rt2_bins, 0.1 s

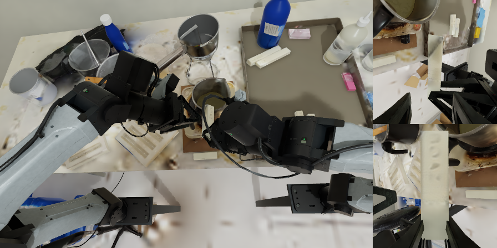R 168 5 226, 39 60 -70, -10 -73 -67, 23. L 200 51 260, 3 -69 -72, -3 -72 69, 45. Camera -8 8 727, 39 10 -92, -5 -99 -14

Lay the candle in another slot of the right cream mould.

0 128 128 128 128 128 128 230 128 127 128 128 127 128 137
